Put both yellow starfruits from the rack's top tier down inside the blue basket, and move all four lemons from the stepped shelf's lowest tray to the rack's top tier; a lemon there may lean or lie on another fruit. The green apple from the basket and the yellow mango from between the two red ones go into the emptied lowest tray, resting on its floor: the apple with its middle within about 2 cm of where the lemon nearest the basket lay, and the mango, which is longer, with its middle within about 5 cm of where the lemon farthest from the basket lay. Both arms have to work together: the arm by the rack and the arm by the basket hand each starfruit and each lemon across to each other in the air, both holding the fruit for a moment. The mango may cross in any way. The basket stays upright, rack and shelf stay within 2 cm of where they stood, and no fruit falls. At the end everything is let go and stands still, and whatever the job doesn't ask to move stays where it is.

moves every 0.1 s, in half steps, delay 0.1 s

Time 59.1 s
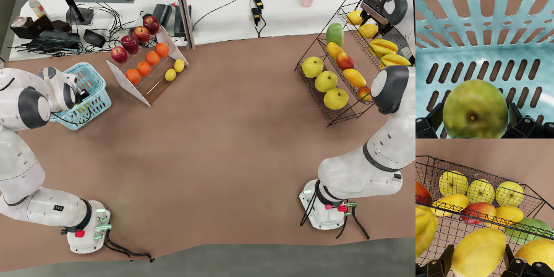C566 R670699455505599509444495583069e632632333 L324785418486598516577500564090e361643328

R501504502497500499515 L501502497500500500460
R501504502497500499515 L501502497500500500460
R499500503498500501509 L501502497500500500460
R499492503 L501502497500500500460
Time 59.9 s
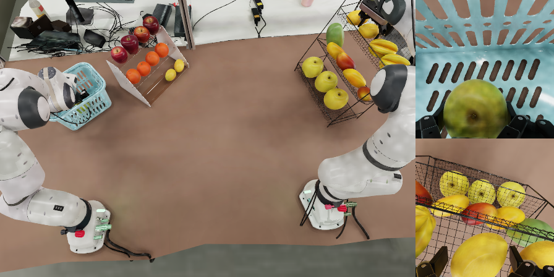C566 R670701456506600508444497583084e632632335 L324785418486598516577500564079e361643328

hold
hold
R498492497 L499496498
R498484497 L499488498
R498468497 L499476498
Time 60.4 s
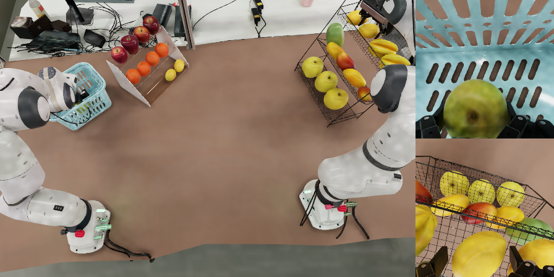C566 R670699456506600508444497583084e632632334 L324785418487598516577500564079e361643328

R498454497 L499464498
R497444495 L500448500
R497436495 L498436501
R492440488500510500500 L498414501
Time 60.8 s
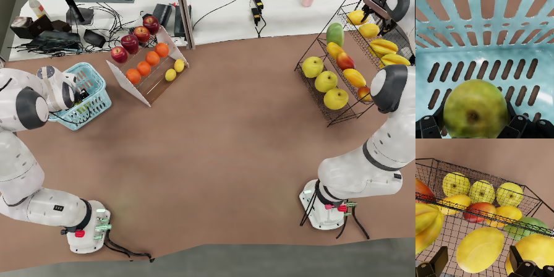C566 R669693455505600508444497583084e632632334 L324783418487598516576500564079e361641326

R491444482500520500500 L497398499
R491456482499524498500 L499402498
R492470477499532498500 L502396499
R494480473496536498500 L504394500499494503490
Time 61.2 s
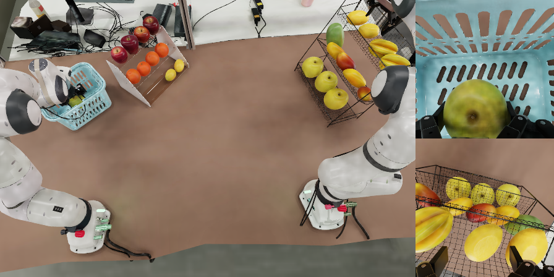C566 R668685452505600507449496586084e632632333 L324771418488598516578499563079e360637319

R497486469496540498500 L506394498499492503490
R502488466495542496500 L518392503498486501490
R508490464495546496500 L528392506498482501490
R508494464497544495500 L530398509497480502490
